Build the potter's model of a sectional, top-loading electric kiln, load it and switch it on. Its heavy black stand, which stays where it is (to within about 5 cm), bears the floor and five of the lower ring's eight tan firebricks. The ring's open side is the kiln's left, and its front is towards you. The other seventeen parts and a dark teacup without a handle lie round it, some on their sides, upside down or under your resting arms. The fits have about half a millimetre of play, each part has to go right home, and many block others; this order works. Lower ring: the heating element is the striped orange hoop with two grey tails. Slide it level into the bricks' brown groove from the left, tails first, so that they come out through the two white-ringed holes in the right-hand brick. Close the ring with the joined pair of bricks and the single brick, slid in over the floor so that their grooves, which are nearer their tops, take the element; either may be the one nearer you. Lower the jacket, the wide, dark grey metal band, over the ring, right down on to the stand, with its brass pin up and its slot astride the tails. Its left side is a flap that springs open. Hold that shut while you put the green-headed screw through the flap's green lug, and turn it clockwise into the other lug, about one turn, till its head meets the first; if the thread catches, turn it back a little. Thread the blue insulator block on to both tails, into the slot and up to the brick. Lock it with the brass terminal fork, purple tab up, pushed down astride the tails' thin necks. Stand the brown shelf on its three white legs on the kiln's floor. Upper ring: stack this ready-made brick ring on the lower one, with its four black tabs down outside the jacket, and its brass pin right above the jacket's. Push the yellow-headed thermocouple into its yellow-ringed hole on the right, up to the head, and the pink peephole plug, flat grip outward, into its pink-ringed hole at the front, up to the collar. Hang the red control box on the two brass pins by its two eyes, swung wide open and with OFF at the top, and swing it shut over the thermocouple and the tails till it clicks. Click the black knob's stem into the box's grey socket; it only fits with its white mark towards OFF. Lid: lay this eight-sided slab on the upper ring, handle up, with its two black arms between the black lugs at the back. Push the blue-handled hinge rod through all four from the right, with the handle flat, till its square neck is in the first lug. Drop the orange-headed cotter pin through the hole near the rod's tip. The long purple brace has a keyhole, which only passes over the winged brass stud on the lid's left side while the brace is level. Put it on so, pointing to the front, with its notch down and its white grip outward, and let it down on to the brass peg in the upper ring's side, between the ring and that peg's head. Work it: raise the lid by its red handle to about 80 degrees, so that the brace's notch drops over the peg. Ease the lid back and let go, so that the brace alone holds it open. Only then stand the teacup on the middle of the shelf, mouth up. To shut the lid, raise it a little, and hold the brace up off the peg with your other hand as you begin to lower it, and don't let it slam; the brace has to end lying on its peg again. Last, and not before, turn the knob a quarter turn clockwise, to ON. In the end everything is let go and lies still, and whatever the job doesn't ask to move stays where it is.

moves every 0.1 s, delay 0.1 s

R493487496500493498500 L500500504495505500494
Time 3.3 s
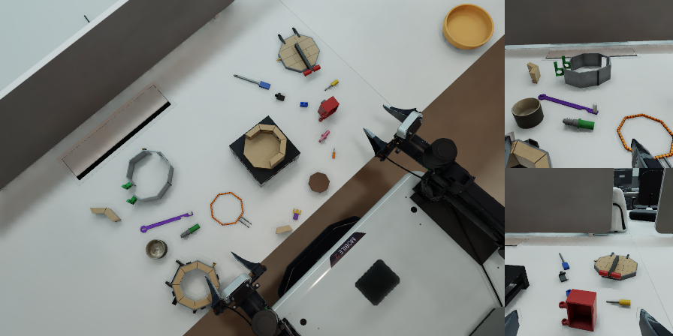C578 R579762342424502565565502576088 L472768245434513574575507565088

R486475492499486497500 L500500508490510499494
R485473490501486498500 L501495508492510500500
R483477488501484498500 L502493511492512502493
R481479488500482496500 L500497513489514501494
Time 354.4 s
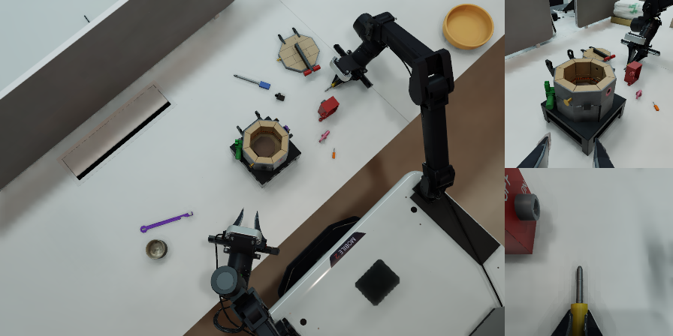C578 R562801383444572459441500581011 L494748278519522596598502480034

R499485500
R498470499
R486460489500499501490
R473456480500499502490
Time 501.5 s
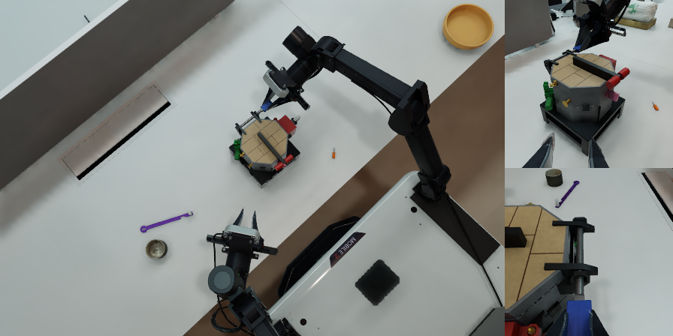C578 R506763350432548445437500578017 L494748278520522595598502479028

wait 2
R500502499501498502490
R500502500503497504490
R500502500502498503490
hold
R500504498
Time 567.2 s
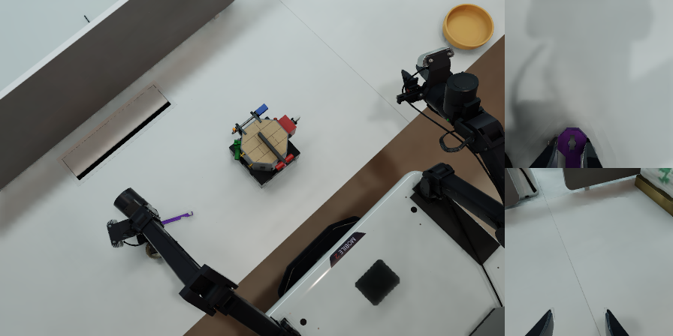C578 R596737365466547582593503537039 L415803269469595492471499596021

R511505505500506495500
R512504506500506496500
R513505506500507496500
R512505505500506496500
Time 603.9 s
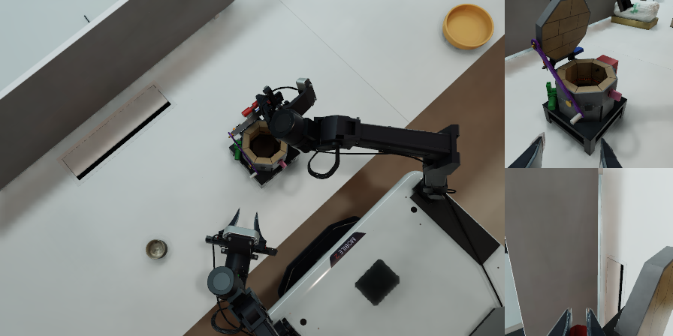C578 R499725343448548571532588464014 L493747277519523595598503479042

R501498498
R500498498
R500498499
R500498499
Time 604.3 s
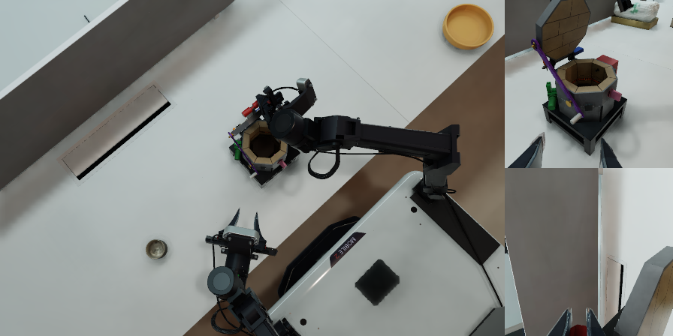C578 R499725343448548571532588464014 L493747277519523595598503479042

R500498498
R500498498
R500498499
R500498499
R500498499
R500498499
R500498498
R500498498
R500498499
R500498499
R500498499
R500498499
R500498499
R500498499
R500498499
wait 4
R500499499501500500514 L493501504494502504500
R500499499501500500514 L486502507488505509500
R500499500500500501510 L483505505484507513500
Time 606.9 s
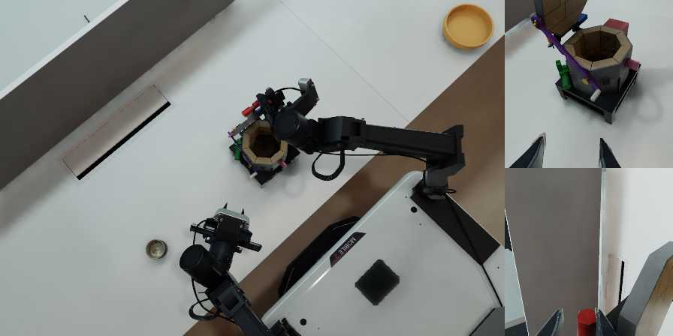C578 R501721339446547570533588466027 L484749279522549584593515467040

R520504492509495497500 L484518490483508514500
R516509499513491496500 L483520487483508513500
R514507501516489497500 L483520486483508513500
R513504500516487497500 L483520484482508513500
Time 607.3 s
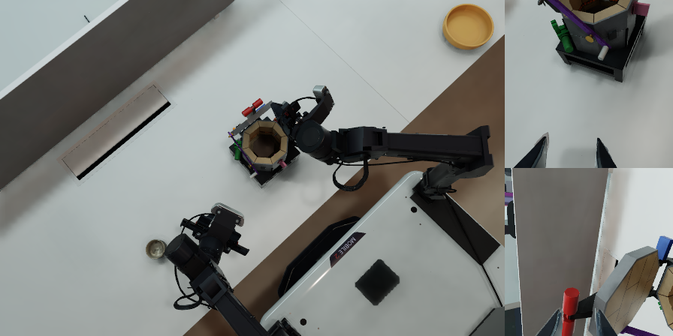C578 R509721335441541569540590480027 L476755276519569570586523454036

R511504499516486497500 L482520483482508513500
R511505499516486497500 L481522481482508513494
R512505498516486496500 L481523480483508513494
R512504498516486496500 L480522479483508513495
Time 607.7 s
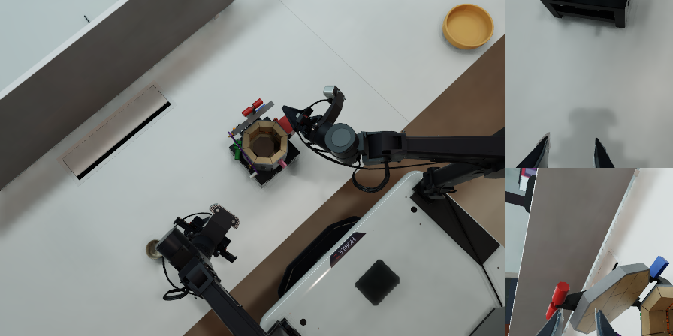C578 R516722334430530565545589507027 L469762270512585552577526441033

R512503498516486496500 L479521479483508513500
R512504498516486496500 L478521480482508513500
R512504497516485496500 L478521480482508513500
R513505497515485496500 L477520480483508513500
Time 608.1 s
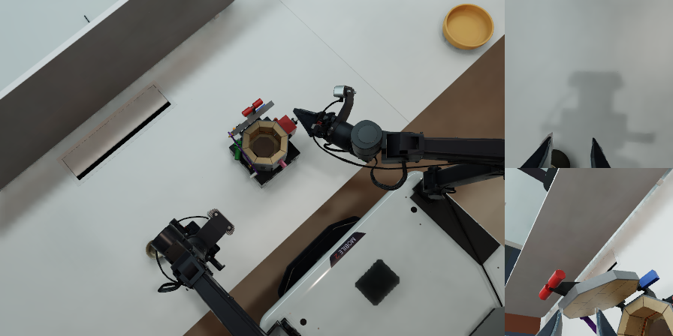C578 R523723333421521557546582533027 L460770263500595533566524429029

R513505496515485496500 L476519480483508513500
R512506496516485496500 L473518481483508513494
R512507496516485496500 L472519482482507513494
R513508496516485495500 L471517483482507513495
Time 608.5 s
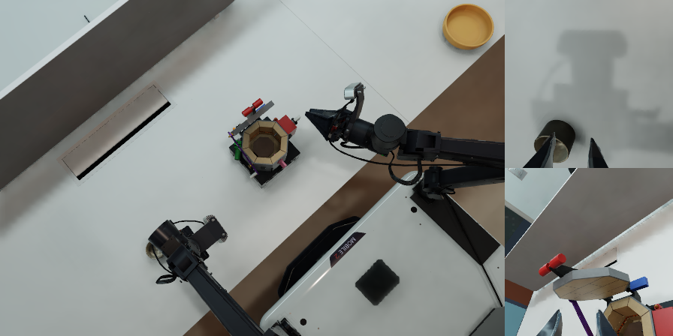C578 R529723332412515546542571557027 L450777257486598513554519418026

R513509495515485495500 L471515485483508513500
R513511495515485495500 L470513487483508513500
R513512495515485495500 L468512488482508513500
R513513495515484496500 L466509490482507513500
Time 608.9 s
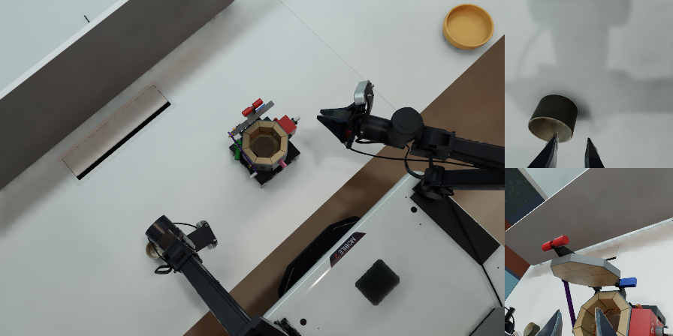C578 R536725330406513533534554577027 L439783252471596495544509411022

R514515495515484495500 L464506493483507514500
R514518495515484495500 L477502495489505509500
R514520494515484495500 L490499497494503504500
R514524494514484494500 L498498498
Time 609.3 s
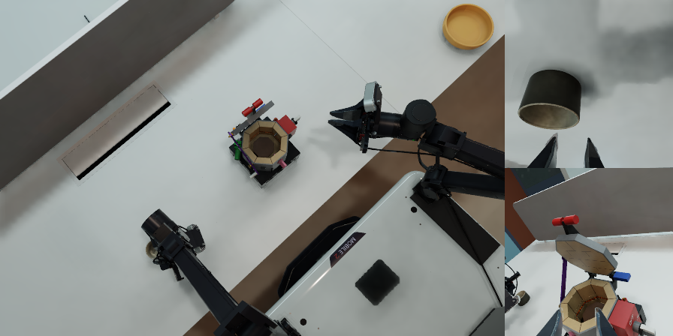C578 R543729329402512518521535591027 L429786251458589483536500407022

R515525494514484494500 L499498498
R515526494513485494500 L500499497
R513526494511486495500 L500500497
R510522495509489496500 L500499497
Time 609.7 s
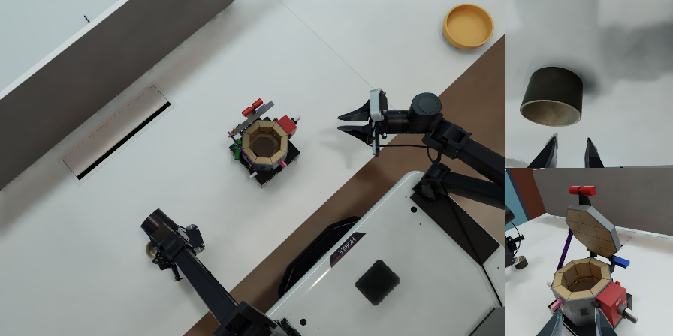C578 R549736328401516504506515599027 L429785251457589484535500406022

R507519496506491497500 L500499497
R506517497504493497500 L500500497
R505516498502494497500 L500500497
R504515498501495497500 L500499497
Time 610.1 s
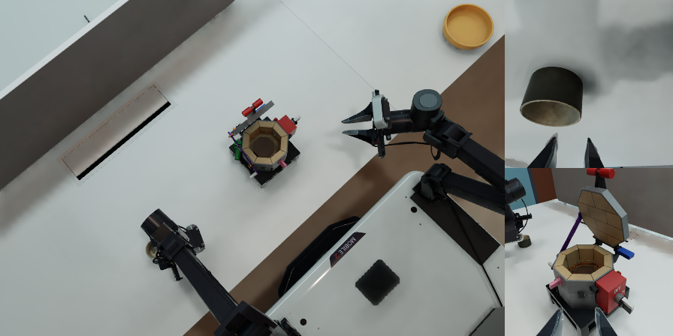C578 R553741327402519496497503600027 L429785251457589484535500406022

R503514498500495498500 L500499497
R503514498500496498500 L500499497
R504514498500496498500 L500500497
R503512498499496498500 L500499497
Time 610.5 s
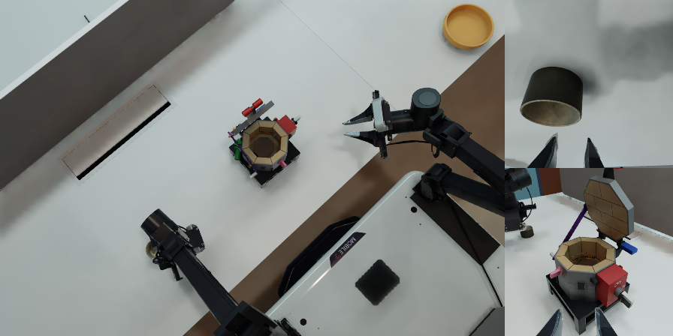C578 R554744327402521493493498600027 L429785251457589483535499406022

R502509498498497498500 L500500498
R501508498497498498500
R500507499496499499500 L501500498
R500505499496499499500 L500500498
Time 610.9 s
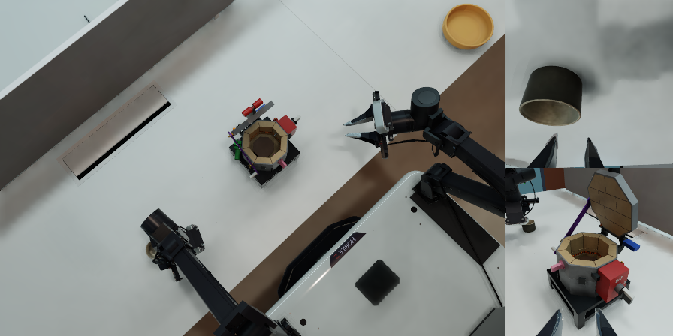C578 R555745327403522491490496599027 L428785251457589483535499406022

R500505499496499499500 L500500498
R499505499496499499500 L501500498
R499505499496499499500 L501499498
R500505500496499499500
R500505500496499499500 L500500498
R499504499496499499500
R499504499496499499500 L501500498
R500504499496500499500 L501500498
R500504499496500499500
R500505500496500499500
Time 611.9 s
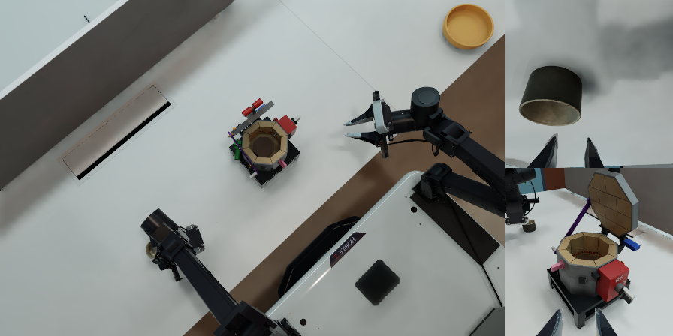C578 R555745327403522491490496599027 L428785251457589483535499406022

R499506500496500499500
R499506500496500499500
R499506501496500499500
R499505501496500499500
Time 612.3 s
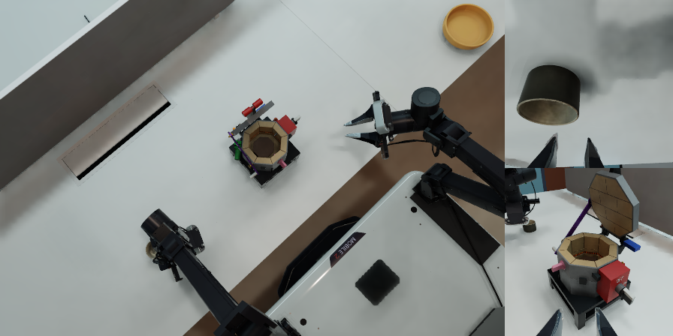C578 R555745327403522491490495599027 L429785250457589482535498406022

R500505501496500499500
R500505500496500499500
R499505500496499499500
R499505500496500499500
R499505500496500499500
R500505500496500499500
R500505500496500499500
R500505500496500499500
R499505500496500499500
R499506500496500499500
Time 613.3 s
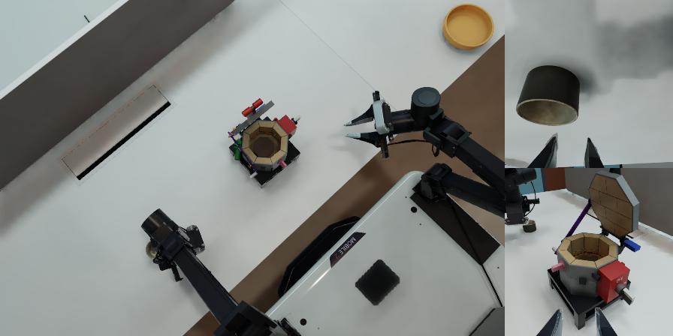C578 R555745327403522491490495599027 L429785250457589482535498406022

R500506501496500499500
R500505501496500499500 L496507498500501501500
R499505500496500499500 L492514496
R499505500496500499500 L490515496500502501500
R499505501496500499500 L491511498
R500506501496500499500 L493508500
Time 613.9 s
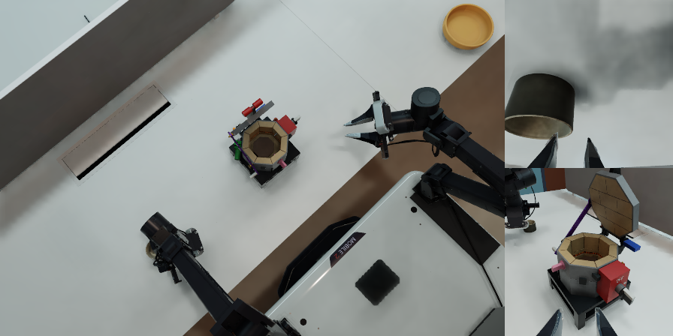C578 R555745327403522491490495599027 L427790249456588482534497406022

R500505501496500499500 L494508500
R499505500496500499500 L495508499
R499505500496499499500 L496507500
R499505500496500499500 L496507500
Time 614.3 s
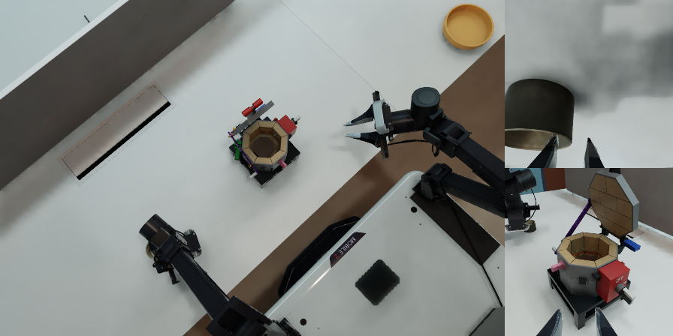C578 R555745327403522491490496599027 L425792248456588482534497406022

R499505499496499499500 L495507500
R500504500497500499500 L496505500
R500505500496500499500 L498503501
R500505500496500499500 L500501502
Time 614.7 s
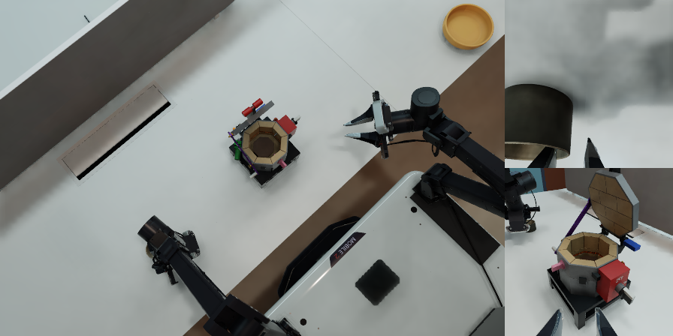C578 R555745327403522491490496599027 L424794248456588482534497406022

R499505500496500499500 L500501502
R499505500496500499500 L500501502
R500505501496500499500
R500505501496500499500
R499505500496500499500 L500501502
R499505500496499499500
R499505500496500499500
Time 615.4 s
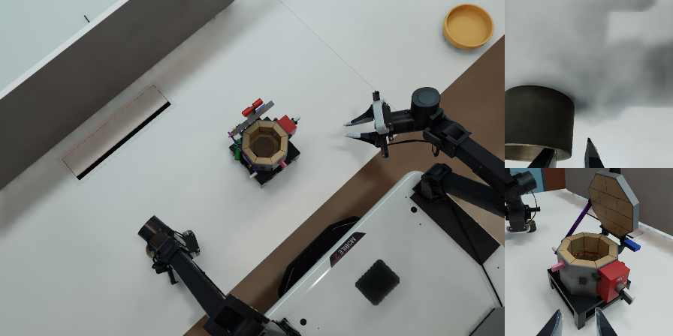C578 R555745327403522491490496599027 L424795248456588482534498406022

R499505500496500499500
R500504500497500499500
R500505501496500499500
R500505501496500499500
R499505500496500499500
R499505500496499499500
R499505500496500499500
R500505500496500499500
R500504500497500499500
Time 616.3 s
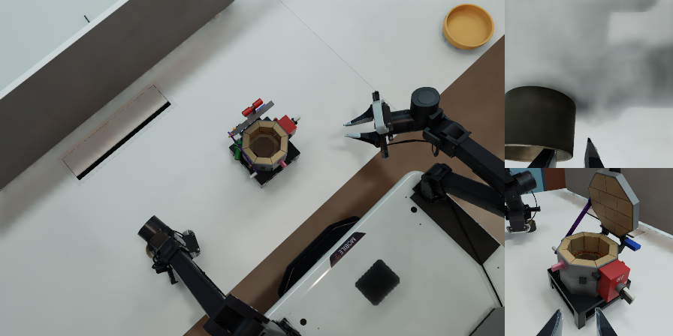C578 R555745327403522491490496599027 L424795248456588483533498406022

R499505500496500499500
R499505500496500499500
R500505501496500499500
R500505501496500499500
R499505500496500499500
R499505500496500499500
R499505501496500499500
R500505501496500499500 L500500500499501500478
R500505501496500499500 L500500500499501500478
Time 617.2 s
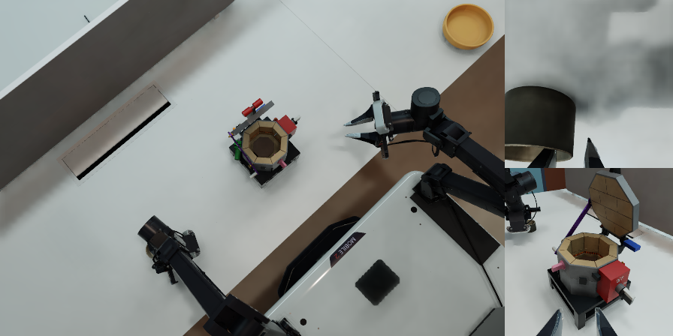C578 R555745327403522491490496599027 L424795248456588483533498406016

R499505500496500499500 L500500500500500500491
R499505500496499499500
R499505500496500499500
R500505500496500499500
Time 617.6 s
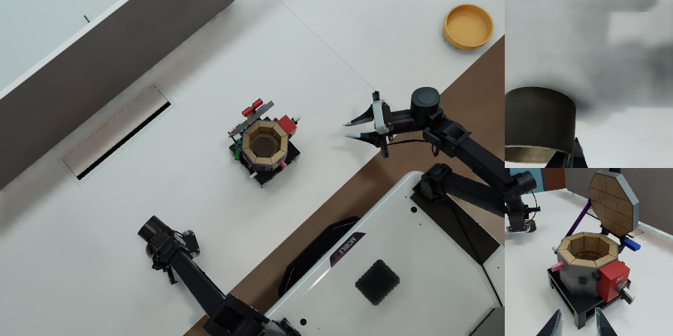C578 R555745327403522491490496599027 L424795248456588483533498406004

R500504500497500499500
R499505500496500499500
R499505500496500499500
R499505501496500499500
R500505501496500499500
R500505501496500499500
R499505500496500499500
R499505500496500499500
R499505500496500499500
R500505501496500499500
R500505501496500499500
R499505500496500499500
R499505500496499499500
R499505500496500499500
R500505500497500499500
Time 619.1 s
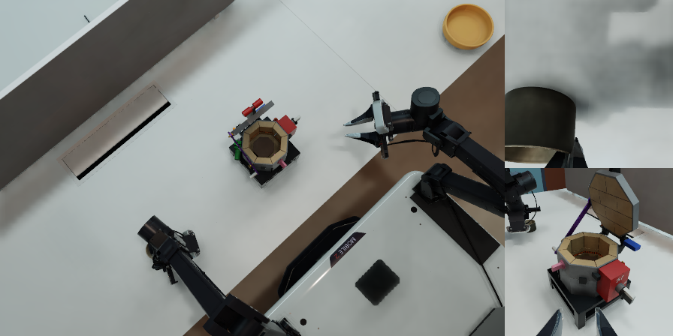C578 R555745327403522491490496599027 L424795248456588483533498406004

R500504500497500499500
R499505500496500499500
R499505501496500499500
R500505501496500499500
R500505501496500499500
R499505500496499499500
R499505500496499499500
R499505500497499499500
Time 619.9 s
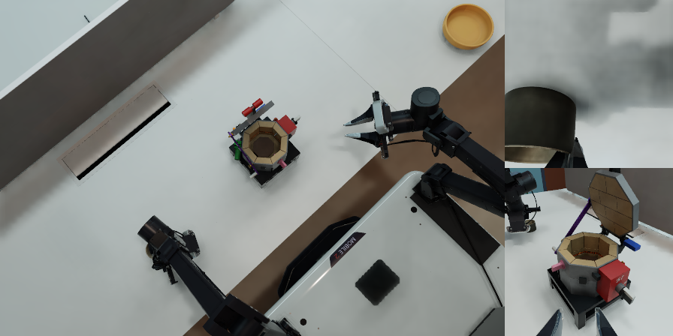C578 R555745327403522491490496599027 L424795248456588483533498406004

R500504499497500499500
R500504499496500499500
R500504500496500499500
R499505501496500499500
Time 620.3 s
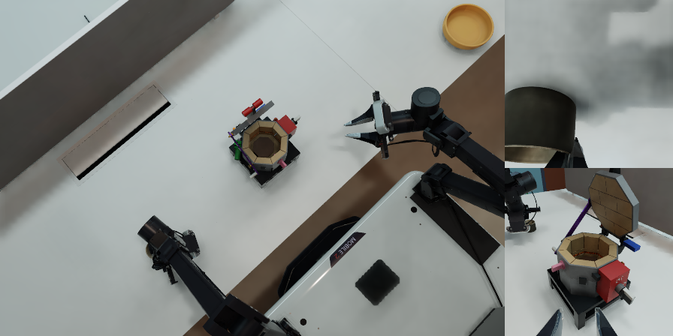C578 R555745327403522491490495599027 L424795248456588483533498406004

R499505500496500499500
R499505500496500499500 L501485501
R500505501496500499500 L502471502499501500497
R500505501496500499500 L511468511500506502497
R499505500496500499500 L519473519501511503497
